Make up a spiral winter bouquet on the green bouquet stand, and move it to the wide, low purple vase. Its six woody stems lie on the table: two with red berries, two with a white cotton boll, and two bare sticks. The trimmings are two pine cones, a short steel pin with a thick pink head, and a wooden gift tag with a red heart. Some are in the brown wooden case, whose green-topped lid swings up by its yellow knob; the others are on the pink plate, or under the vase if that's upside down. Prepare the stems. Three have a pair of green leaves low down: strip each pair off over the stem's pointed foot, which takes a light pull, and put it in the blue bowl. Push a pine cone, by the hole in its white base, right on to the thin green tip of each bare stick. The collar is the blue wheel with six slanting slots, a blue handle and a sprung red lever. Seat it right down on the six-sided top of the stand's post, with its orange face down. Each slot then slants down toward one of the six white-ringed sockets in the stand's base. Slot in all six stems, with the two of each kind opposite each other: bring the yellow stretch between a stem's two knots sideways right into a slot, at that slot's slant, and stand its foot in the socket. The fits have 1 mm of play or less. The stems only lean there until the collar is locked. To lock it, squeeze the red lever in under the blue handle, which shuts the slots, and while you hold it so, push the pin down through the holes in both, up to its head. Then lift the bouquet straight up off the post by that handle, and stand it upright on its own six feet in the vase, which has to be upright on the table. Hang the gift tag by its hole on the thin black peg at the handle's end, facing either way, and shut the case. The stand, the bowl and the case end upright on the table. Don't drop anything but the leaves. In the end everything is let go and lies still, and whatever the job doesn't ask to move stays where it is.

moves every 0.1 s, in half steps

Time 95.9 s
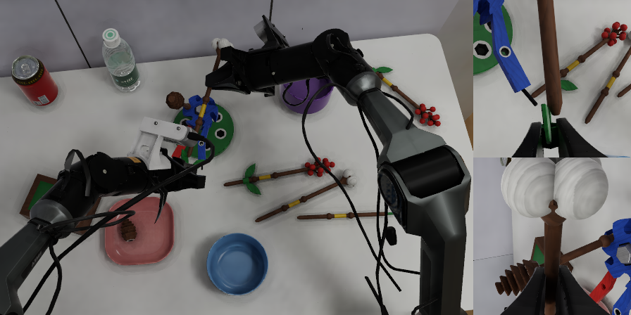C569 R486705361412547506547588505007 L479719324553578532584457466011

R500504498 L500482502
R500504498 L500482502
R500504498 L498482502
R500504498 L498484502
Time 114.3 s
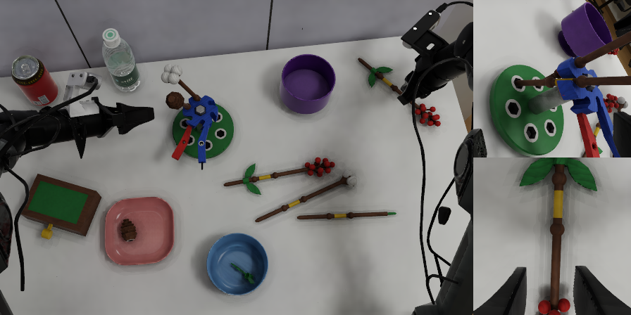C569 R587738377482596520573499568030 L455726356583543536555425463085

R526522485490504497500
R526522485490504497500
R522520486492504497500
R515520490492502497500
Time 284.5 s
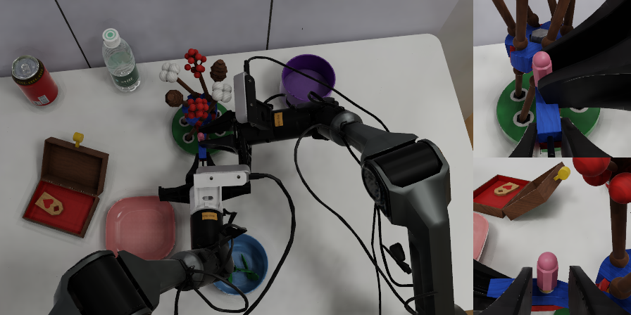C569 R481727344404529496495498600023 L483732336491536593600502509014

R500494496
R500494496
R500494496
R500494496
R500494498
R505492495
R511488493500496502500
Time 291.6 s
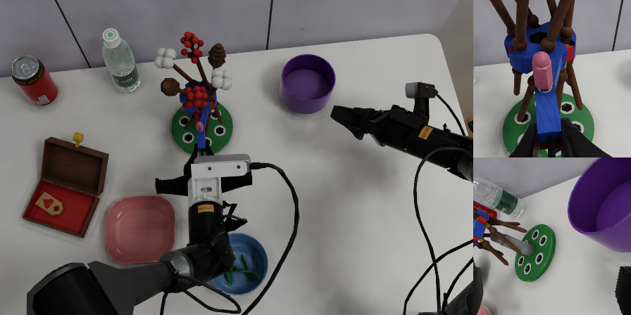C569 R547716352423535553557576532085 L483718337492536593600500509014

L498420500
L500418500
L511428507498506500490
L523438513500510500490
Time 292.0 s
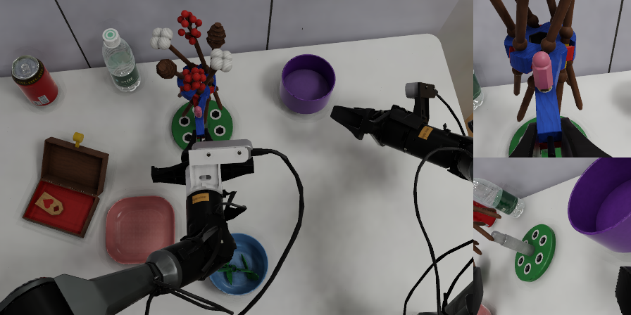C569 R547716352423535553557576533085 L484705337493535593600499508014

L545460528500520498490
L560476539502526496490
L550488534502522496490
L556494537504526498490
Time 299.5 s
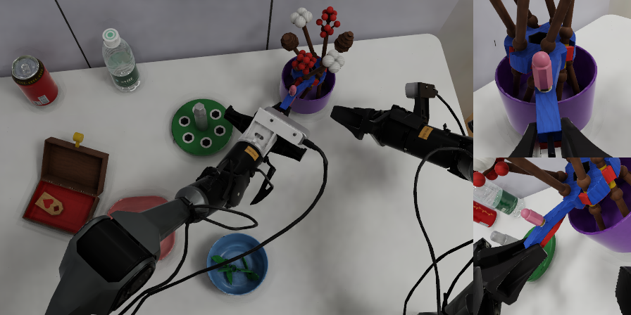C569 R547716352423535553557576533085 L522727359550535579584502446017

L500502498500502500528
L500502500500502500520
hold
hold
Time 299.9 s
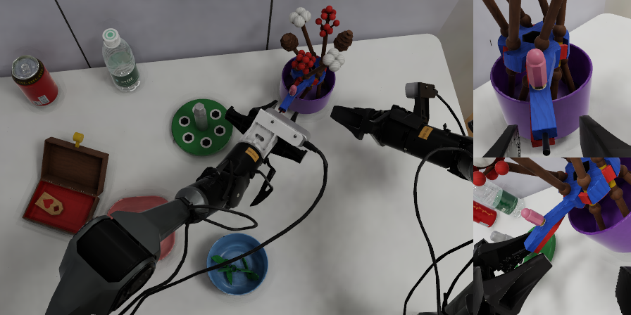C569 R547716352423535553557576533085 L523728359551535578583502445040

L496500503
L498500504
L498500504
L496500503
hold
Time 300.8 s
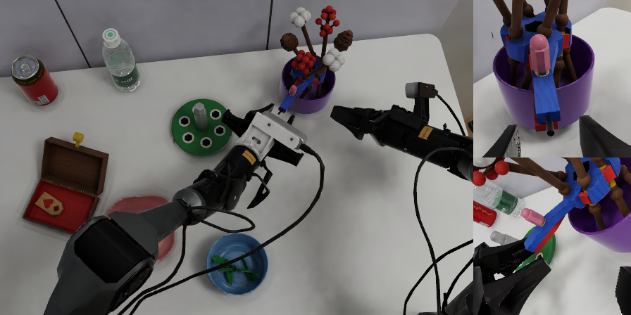C569 R547716352423535553557576533085 L520729357550537578584502445040

L474478451
L467462458507504505500
L463452469511506511500
L455434493515510524500
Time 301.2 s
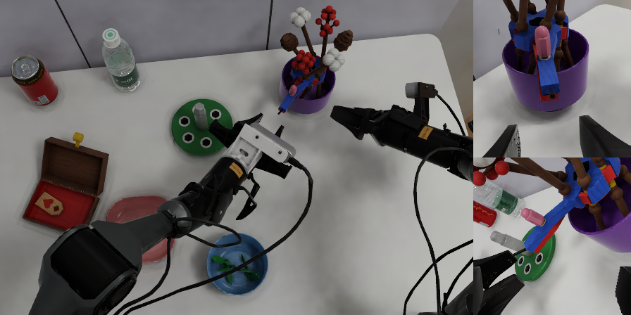C569 R547716352423535553557576533085 L515724351550537578582506444040

L444422511520512533500
L433422518522514539500
L429428518521514543500
L428440512519512545500
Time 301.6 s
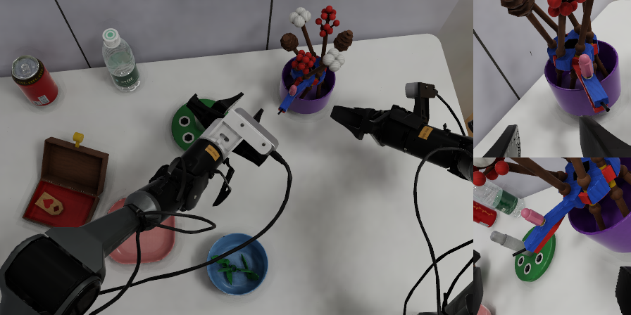C569 R547716352423535553557576533085 L504711354549537579575529440040

L427448507517512546500
L425458503514512548500
L423466501512512548500
L422478499510512550500
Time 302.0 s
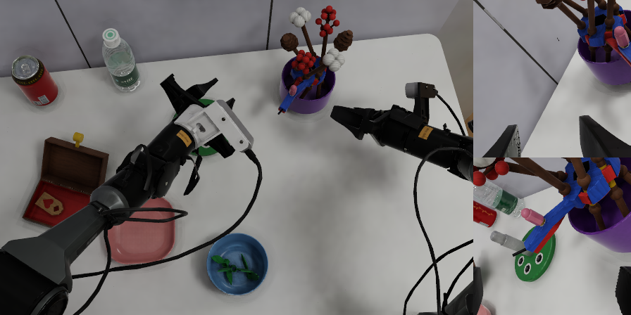C569 R547716352423535553557576533085 L493704356545541580563549440040

L422484495508510549500
L420494492506510549500
L419500490504510549500
L417510488498508548500
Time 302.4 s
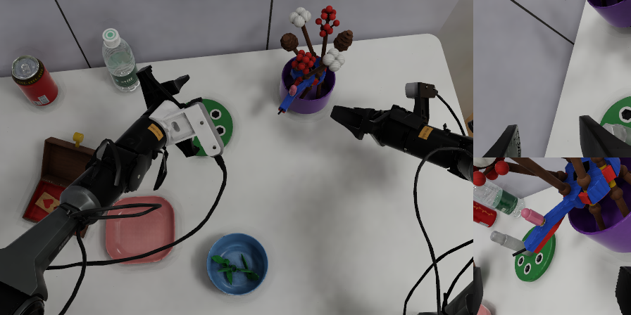C569 R547716352423535553557576533085 L478702356536549579541568439040

L417516484498510550500
L418524482494510550500
L416530480492510549500
L418534476488510547500
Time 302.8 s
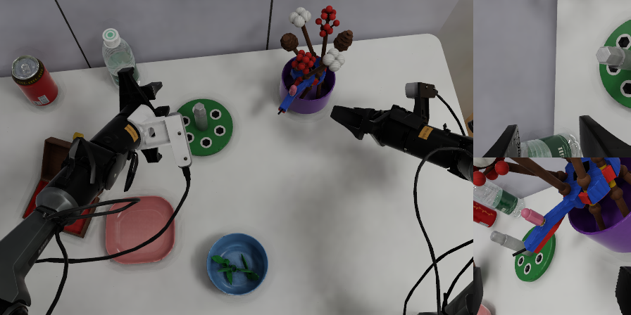C569 R547716352423535553557576533085 L465706354526560576517574435040

L419538474487510545500
L444528479490508531500
L444530477488508531500
L439534474486508533500
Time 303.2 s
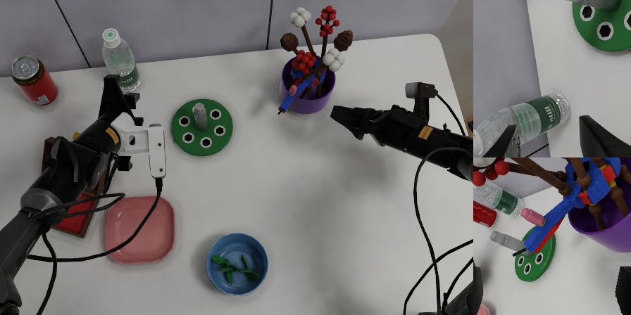C569 R547716352423535553557576533085 L455711351518567572503572431040

L449528476488508529500
L445532473484508530500
L439538469482510532500
L447534471485508526500
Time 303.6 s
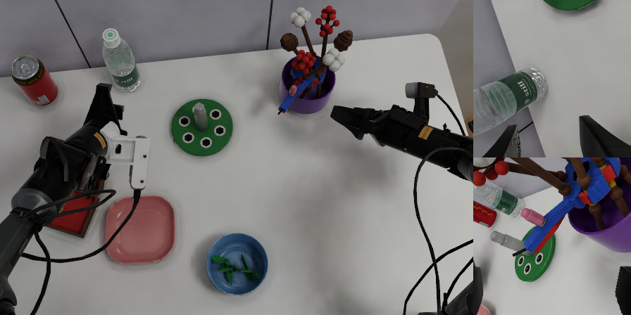C569 R547716352423535553557576533085 L445717347509576565486565426040

L444538465481508526500
L440542463479510528500
L448536466481510526500
L444540461479510528500
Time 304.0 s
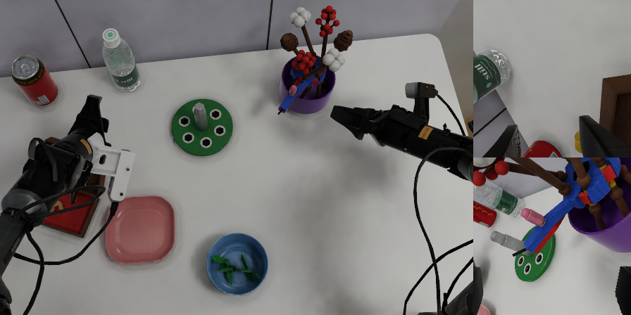C569 R547716352423535553557576533085 L436723343501582557474556421040

L441544455474510529500
L449540458477508525500
L445544453473510525500
L440548448471512525500
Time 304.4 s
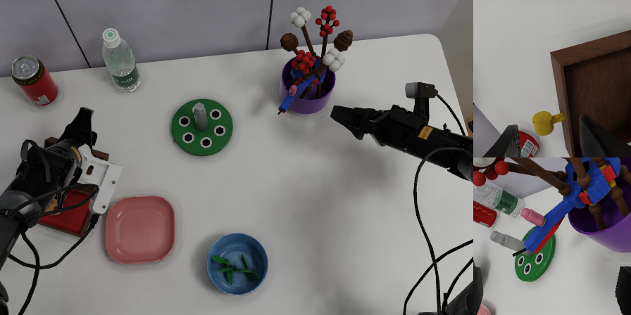C569 R547716352423535553557576533085 L428728337492587549464543417040

L447544453473510521500
L448544447469510522500
L444546443467510522500
L450540446469510520500
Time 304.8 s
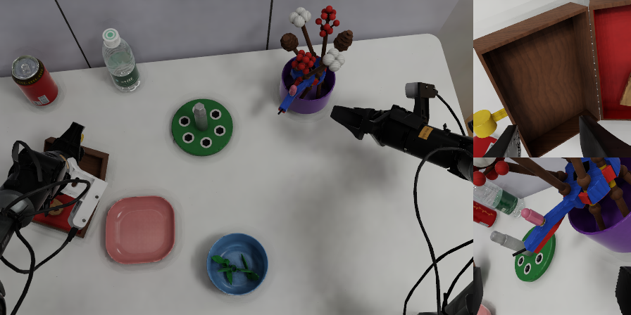C569 R547716352423535553557576533085 L419733331485592537455527415040

L454538446472512519500
L460532449474510515500
L463530453474508513500
L469526458476508511500
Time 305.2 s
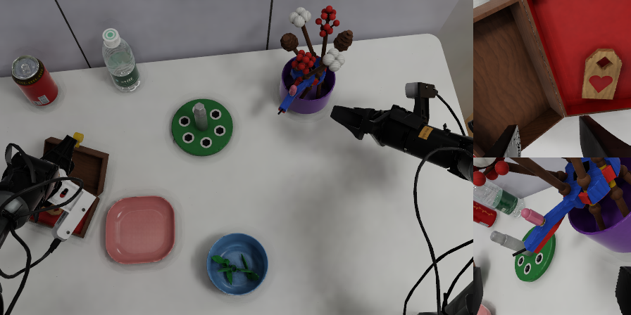C569 R547716352423535553557576533085 L413737325480593529450515415040

L476522463479506510500
L480520465483506508500
L484518468483504508500
L483518470485504506500
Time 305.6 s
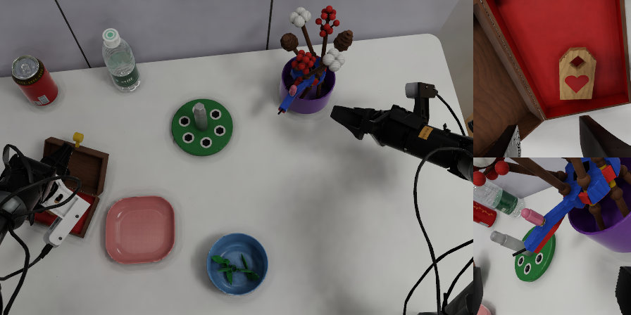C569 R547716352423535553557576533085 L410738322477594524447509416040

L483516470485504506500
L483516470485504506500
L485516470483504506500
L489514475485502504500
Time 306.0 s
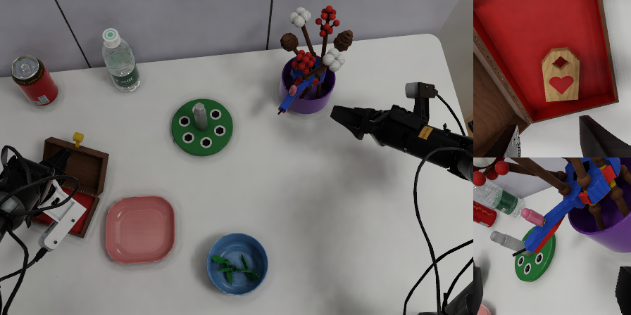C569 R547716352423535553557576533085 L409739320475594522446505416040

L492512479488502503500
L494508483492500503500
L496508485492500503500
L498508486492500501500
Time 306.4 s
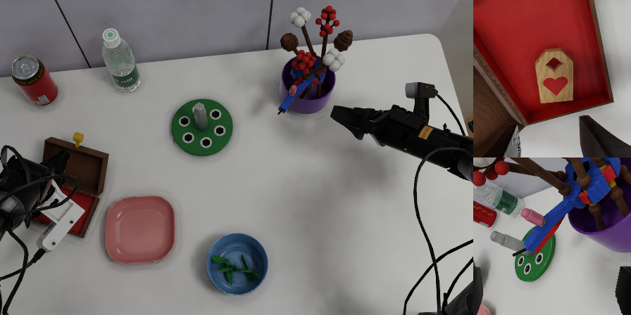C569 R547716352423535553557576533085 L408740319475595520445503417040

L498508486492500501500
L497506488
L499504492
L500504496
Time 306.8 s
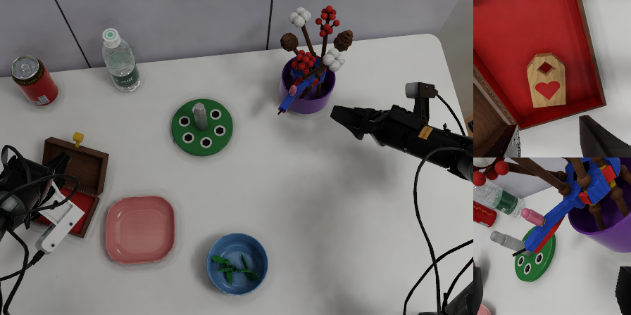C569 R547716352423535553557576533085 L407740318474595518445500416040

L500502496
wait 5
L498510504
L495522507502500500500
L491536509
L488546513504498498500
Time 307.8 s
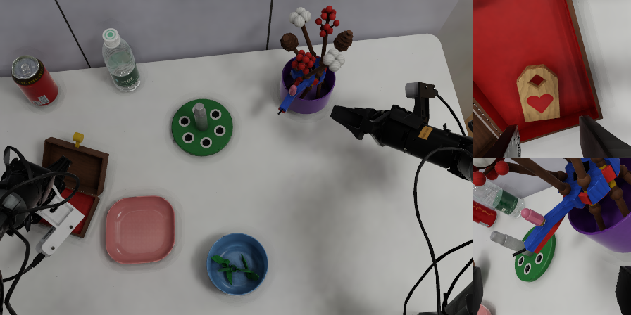C569 R547716352423535553557576533085 L406745317474595515445498416040

L486546516
L488544517
L492534515
L494526513
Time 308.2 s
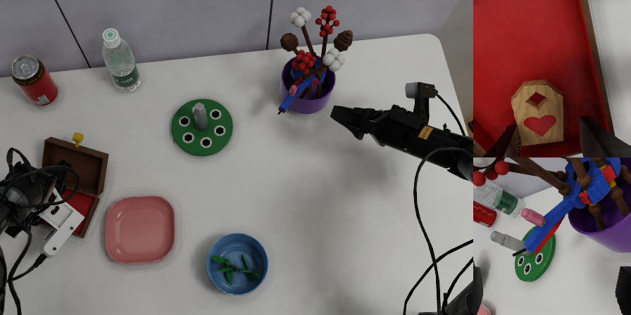C569 R547716352423535553557576533085 L404752318474595515446499416040

L497514512
L499508508
L499506506
L499506506
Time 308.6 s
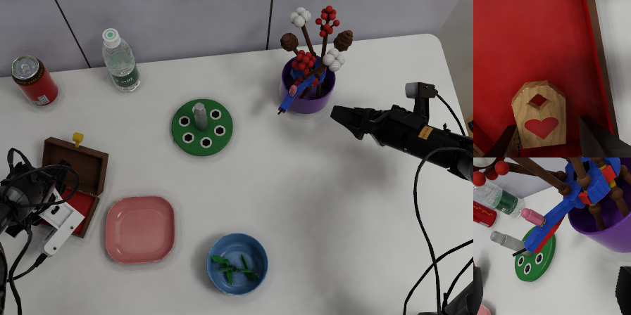C569 R547716352423535553557576533085 L404752318474595516446499416040

L501506506502502500495
L501506506502502500495
L501506506502502500492
L502506504502502498492
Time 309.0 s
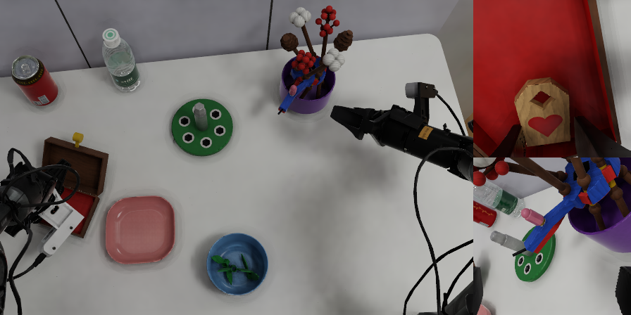C569 R547716352423535553557576533085 L404752319473595516446499416032

L503506504502500498492
L506506503502500498492
L506504503502500498492
L506506503502502498495
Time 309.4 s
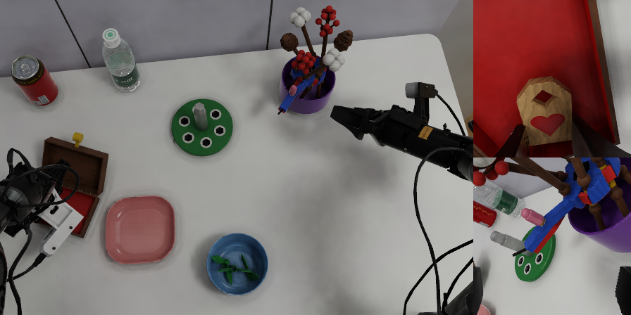C569 R547716352423535553557576533085 L403752319473595516446499416029

L506506503500502498495
L506506503500502498506
L506504503
L505490505
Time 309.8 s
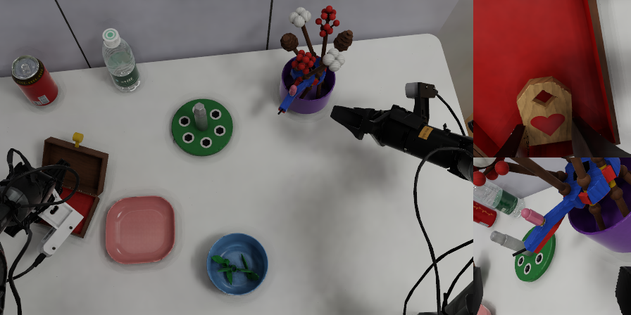C569 R547716352423535553557576533085 L403752319473595516446499416029

L505476505
L506456503
L504436502
L502428504
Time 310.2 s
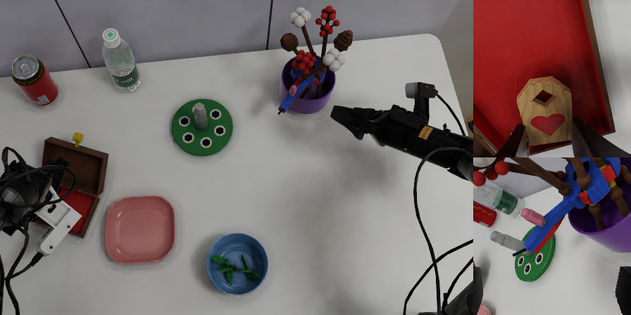C569 R547716352423535553557576533085 L404748319474595516446500416029

L502432504
L502452502
L502466502
L504474502
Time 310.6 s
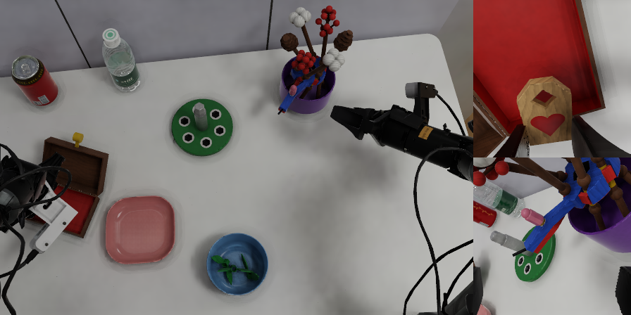C569 R547716352423535553557576533085 L404744319474595516446500416029

L503476504
L503476506
L503476506
L503482504
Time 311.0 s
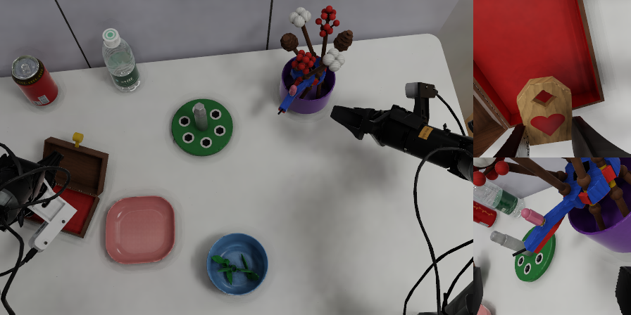C569 R547716352423535553557576533085 L403742319474595517446500416029

L504490502
L502496500
hold
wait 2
L512492514509496495500
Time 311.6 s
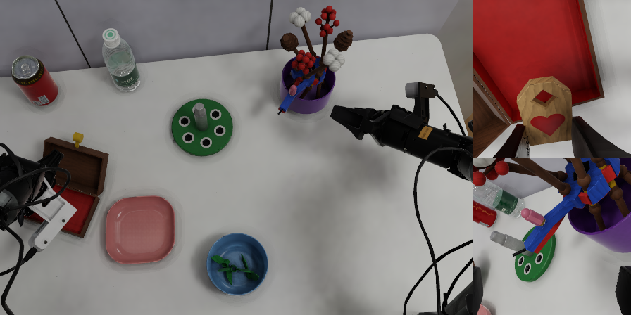C569 R547716352423535553557576533085 L404741319474595517446500416029

L525484527517492492500
L543472543526488485500
L556466553533482480500
L543474543526486483500
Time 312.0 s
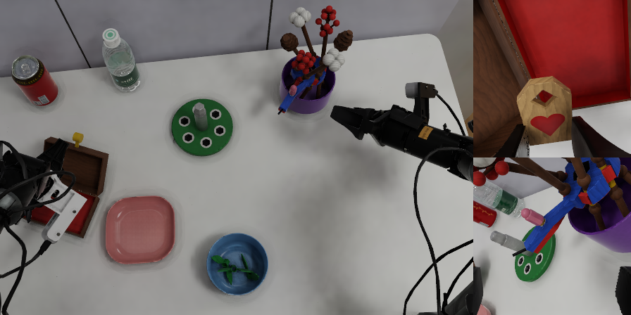C569 R547716352423535553557576533085 L410737324479594526452513414029

L545472542524484481500
L553468547527484479500
L544472539524486481500
L551472542525486479500
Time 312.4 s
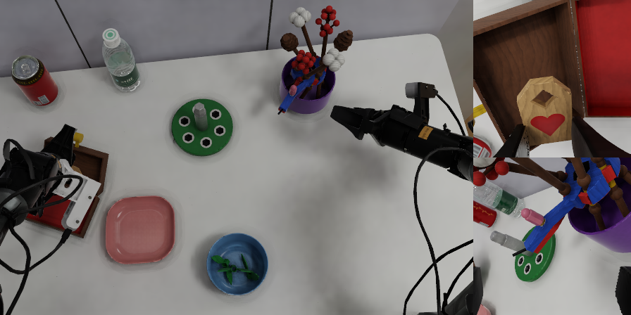C569 R547716352423535553557576533085 L418733330486592536460528413029

L557470545525484475500
L550474540523486479500
L555472543523484475500
L563474546524484471500
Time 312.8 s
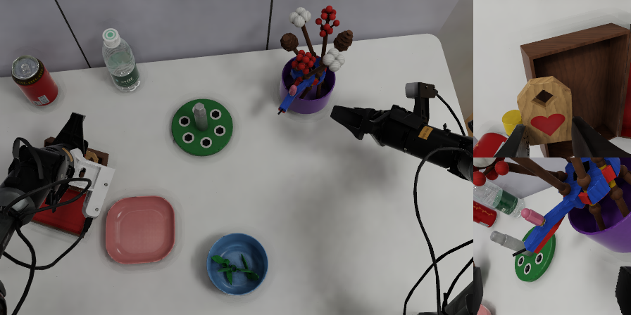C569 R547716352423535553557576533085 L426729336493589544471541414029

L554478539519486474500
L560478539519486472500
L568480540520484470500
L560484537517486474500
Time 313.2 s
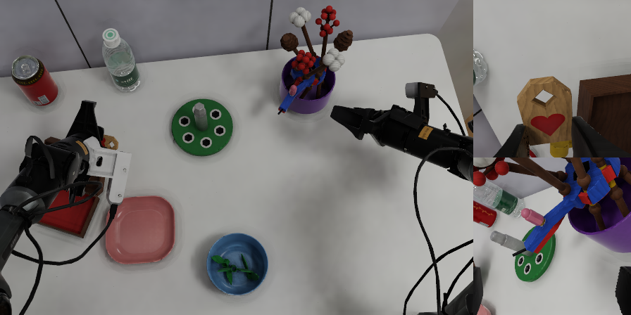C569 R547716352423535553557576533085 L435726341501585552482551416029

L566488538516486470500
L572492539514486467500
L566494534512486469500
L570492535512486469500
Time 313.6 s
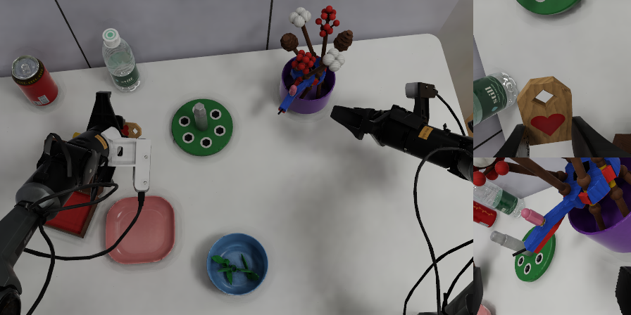C569 R547716352423535553557576533085 L447723346511580559497560420029

L575492533512486467500
L569494530510488469500
L573494529510488467500
L579492528510486463500
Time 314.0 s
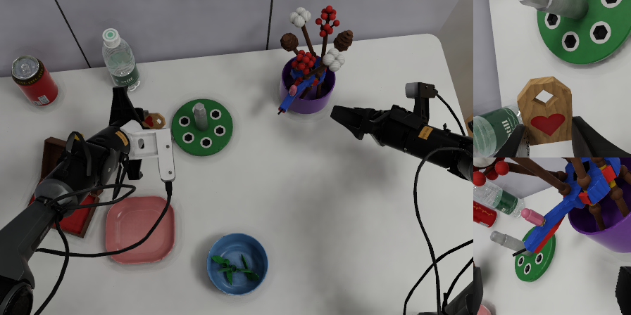C569 R547716352423535553557576533085 L459722350520575563511562423029

L572492525508486467500
L574492521508486465500
L578492519507486463500
L564494518506488468500
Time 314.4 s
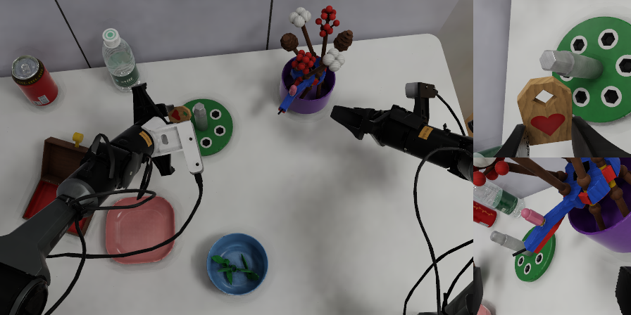C569 R547716352423535553557576533085 L470721352527569567525562426029

L569492514504486464500
L575492513503482460500
L557494511502486468500
L557494509500484466500
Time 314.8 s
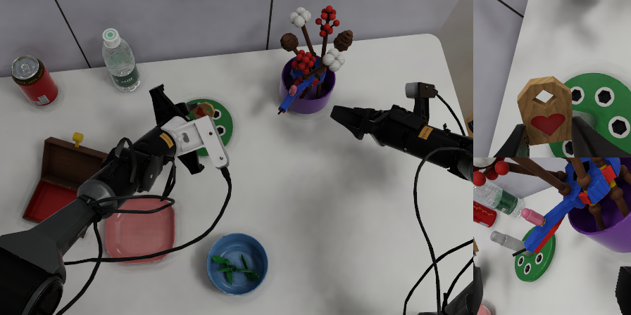C569 R547716352423535553557576533085 L481720353535563569541556428029

L562496507501482462500
L570498504497478455500
L572502501496478453500
L569506498493476455500
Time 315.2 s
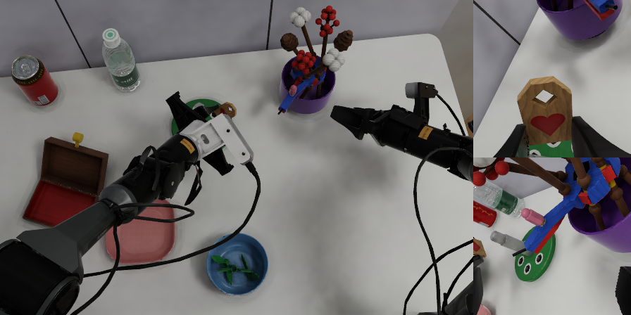C569 R547716352423535553557576533085 L494720352541557571560542432029

L565510498491476455500
L563516493489476454500
L559520493489476454500
L539514497494482469500
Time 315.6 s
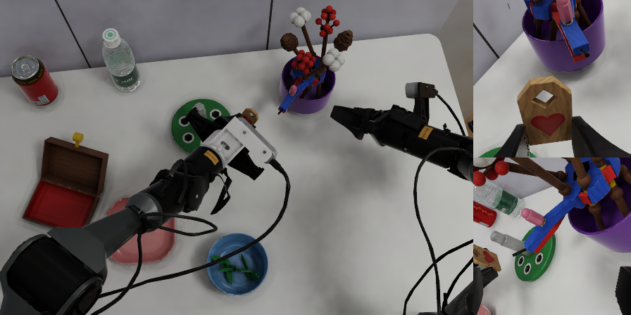C569 R547716352423535553557576533085 L504723349545552572575523437029

L532512498495484471500
L531512498495484473500
L533514496495484473500
L525512497496486479500
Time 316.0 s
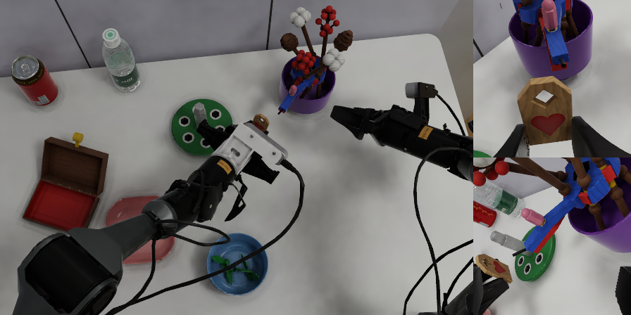C569 R547716352423535553557576533085 L510726347546550573581510442029

L520510502498488484500
L517506506500490486500
L517504508500490486500
L515504508499492488500
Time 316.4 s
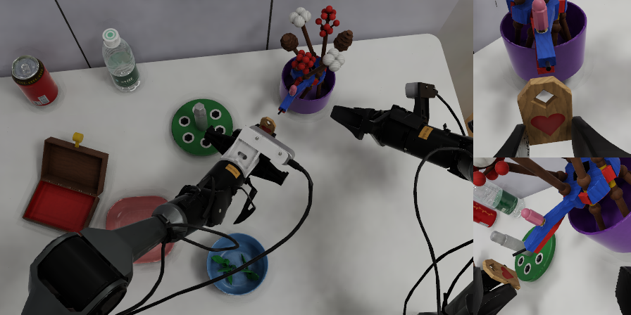C569 R547716352423535553557576533085 L513727346546549574583505445029

L511504507501492490500
L511504511501494492500
L512502514501496494500
L508500513
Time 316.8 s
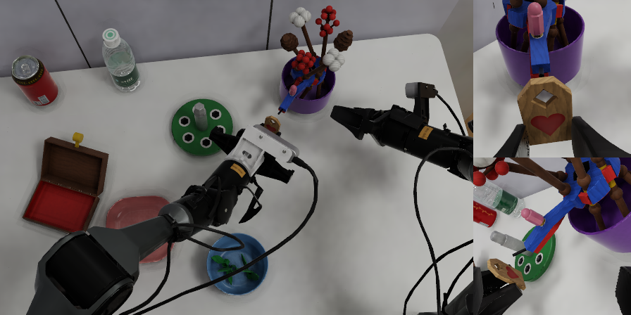C569 R547716352423535553557576533085 L515728347546548575585501447029

L505502509
L502506504
L500508504
L500508504
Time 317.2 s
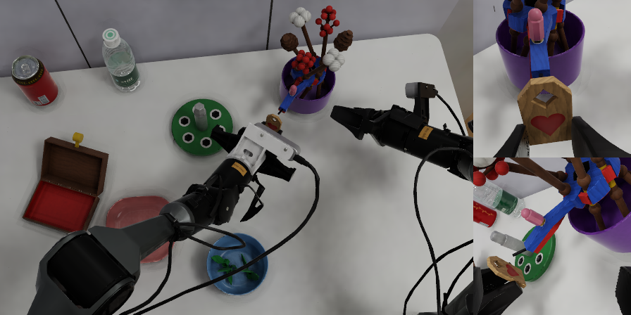C569 R547716352423535553557576533085 L516727348547547575585500447029

L500506504
L500504504
hold
hold
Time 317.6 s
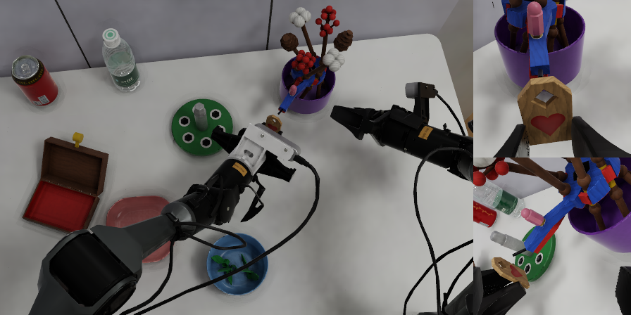C569 R547716352423535553557576533085 L516728348546548575585500447029

L498496502
L498498502
hold
hold
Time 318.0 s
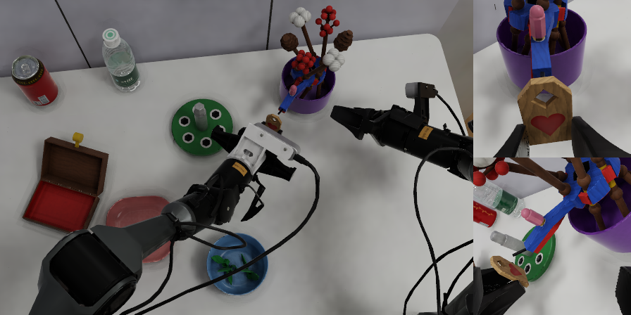C569 R547716352423535553557576533085 L516728348546547575585500448029

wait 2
L500502504500500502500
L499502508
L503502512501502506500
L502502514501502506500
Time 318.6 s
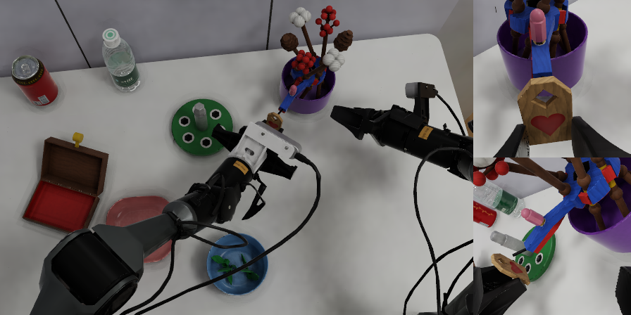C569 R547716352423535553557576533085 L516728349546546576585500448029

L503504512499502506500
L501506512497502506500
L499506508
L497506506
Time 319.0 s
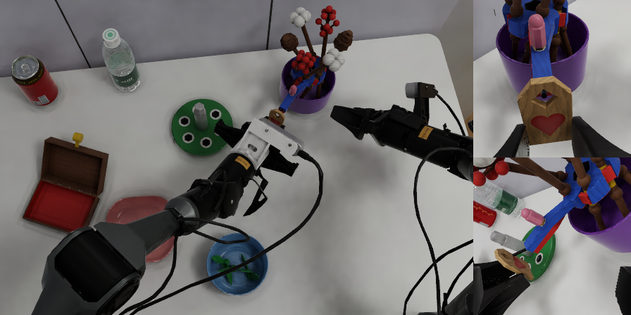C569 R547716352423535553557576533085 L517728351546547575585503447029

L498506502
L498504502
L496504502
L498504502
